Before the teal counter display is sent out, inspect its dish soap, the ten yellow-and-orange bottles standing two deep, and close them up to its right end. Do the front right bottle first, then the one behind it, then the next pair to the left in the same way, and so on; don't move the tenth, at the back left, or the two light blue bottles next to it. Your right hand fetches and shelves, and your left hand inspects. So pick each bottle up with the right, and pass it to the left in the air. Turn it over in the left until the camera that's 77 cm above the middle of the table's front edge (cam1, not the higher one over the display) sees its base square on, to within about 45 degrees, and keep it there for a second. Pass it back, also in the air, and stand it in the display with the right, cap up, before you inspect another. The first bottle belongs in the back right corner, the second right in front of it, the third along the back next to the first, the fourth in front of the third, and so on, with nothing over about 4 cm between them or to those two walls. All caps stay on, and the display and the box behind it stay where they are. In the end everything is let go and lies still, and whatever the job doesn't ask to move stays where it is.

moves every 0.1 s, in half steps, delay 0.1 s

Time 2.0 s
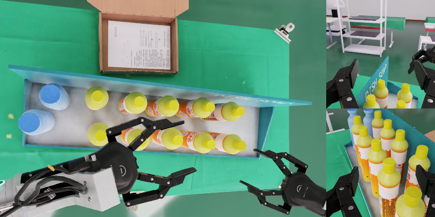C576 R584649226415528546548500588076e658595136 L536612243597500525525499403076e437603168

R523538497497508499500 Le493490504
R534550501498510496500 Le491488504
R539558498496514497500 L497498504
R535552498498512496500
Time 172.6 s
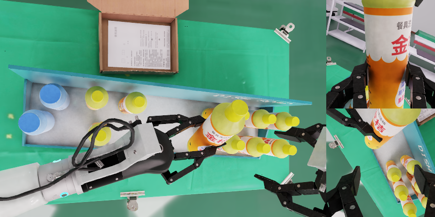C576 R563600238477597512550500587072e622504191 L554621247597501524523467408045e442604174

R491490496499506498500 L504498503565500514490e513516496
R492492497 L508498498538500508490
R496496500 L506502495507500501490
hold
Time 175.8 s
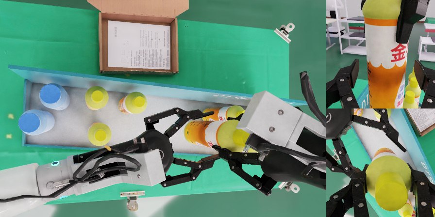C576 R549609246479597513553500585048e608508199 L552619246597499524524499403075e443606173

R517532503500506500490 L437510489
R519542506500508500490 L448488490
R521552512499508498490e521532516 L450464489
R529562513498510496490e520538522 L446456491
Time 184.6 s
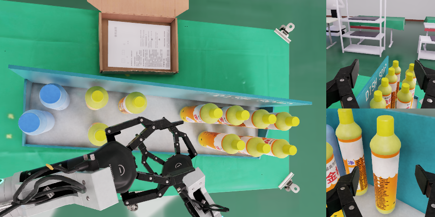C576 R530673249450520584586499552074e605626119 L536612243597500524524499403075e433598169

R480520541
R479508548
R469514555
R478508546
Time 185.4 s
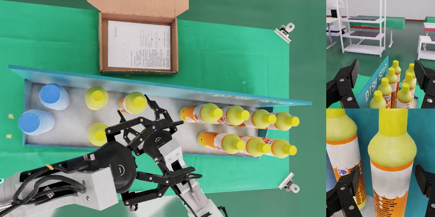C576 R521681265450521584586500552074e604629143 L536612243597500524524499403075e433598169

R500496509500500500460
R500498504500500500460
R501500502500500500469
R503502501500500500484
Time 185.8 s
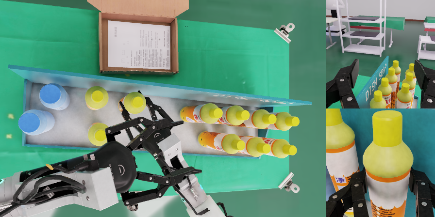C576 R520680267449520584586500552049e604629146 L536612243597500524524499403075e433598169

R503502501499500498485
R501502502499500498486
R503502501500500500486
R503476501
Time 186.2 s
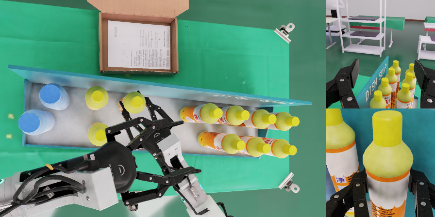C576 R520680267449520584586500552047e604629145 L536612243597500524524499403075e433598169

R501450502
R504422489504496504490
R502404477508490507490
R515422477509478504490
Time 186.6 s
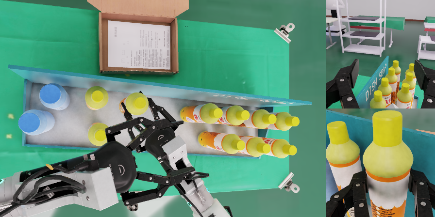C576 R520670265447519582584500554047e609628142 L536612243597500524524499403075e433598169

R527434482509468504490
R547428499511462499490
R558406518513462498490e643378643
R560384522513464496490
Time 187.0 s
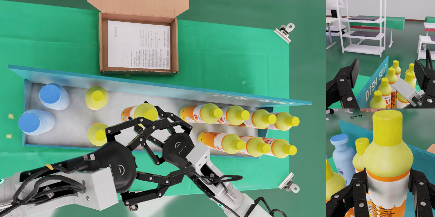C576 R523660258428516567569506572047e634616156 L536612243597500524524499403075e433598169

R557372516513464494490
R553362503511466495490
R550362497511470495490
R545364487509474496490
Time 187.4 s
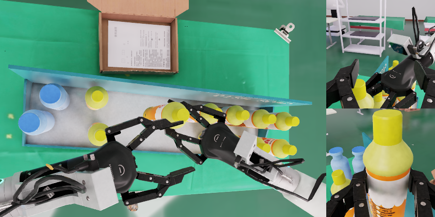C576 R533641256414518547549504587047e652588176 L536612243597500524524499403075e433598169

R540368478507476496490
R537380475507480496490
R532390475507482496490
R524408477506486499490
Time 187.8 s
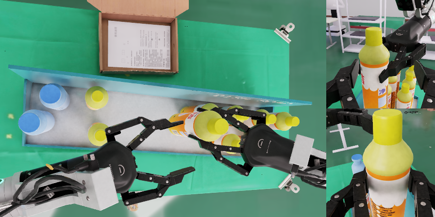C576 R542620250408521533534503594047e659567178 L536612243597500524524499403075e433598169

R519420479506488499490
R508452489504494500490
R500472500505498502490e502500495
R496486500
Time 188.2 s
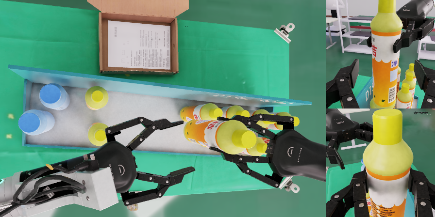C576 R545609247406521527528500596047e661559177 L536612243597500524524499403075e433598169

R495490498
R495490498
R496488500
R496490500
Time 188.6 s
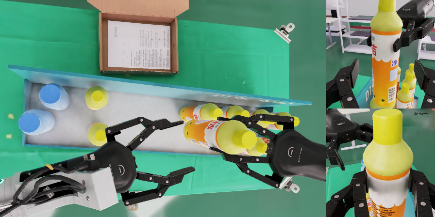C576 R545609247406521527528500596047e661560176 L536612243597500524524499403075e433598169

R497492499
R497496499
hold
hold
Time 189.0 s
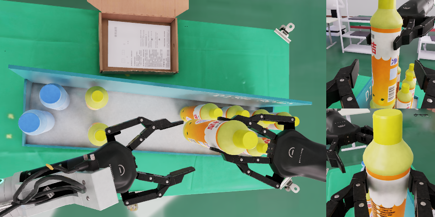C576 R545608247406520527528500596047e661560176 L536612243597500524524499403075e434598170

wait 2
L518522505
L538546510
L535536503
L547520504
L560518513
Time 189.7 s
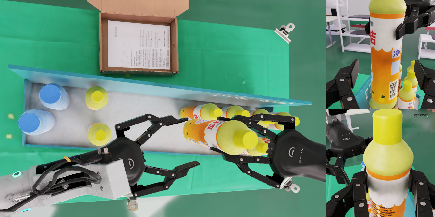C576 R545608247406520527528500596047e661560176 L541618245597500525525500403075e437601171

L549514505
L544506503
L546504508
L538502504
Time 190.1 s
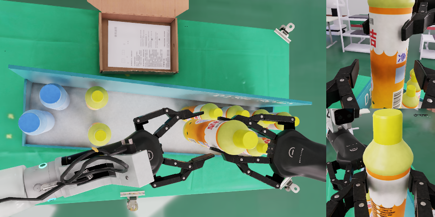C576 R545608247406520527528500596047e661560176 L550620247597500525525500403075e441604173

L521500501
L507502501498500501460
L504500498500500500460
L502500499500500500468
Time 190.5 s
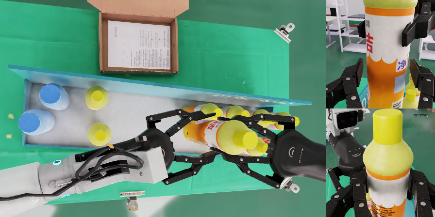C576 R545608247406520527528500596047e661560176 L554621247597500524524499403056e443605174

L502502499500500500485
L502502499500500500486
L502502499500500500487
L502502499500500500488
